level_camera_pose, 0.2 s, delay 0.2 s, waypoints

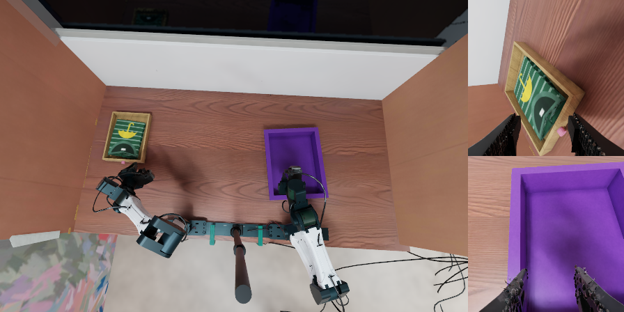R 238 966 168, 1 66 75, 100 0 -2, 37. L -451 1002 210, -2 60 80, 27 77 -58, 37. Camera 1164, 0 97 26, 100 0 0
R559741292501566575600500498037 L387751302498560580527577442037

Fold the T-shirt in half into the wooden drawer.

R560741292501566575600501498038 L388749302498559581527578443038
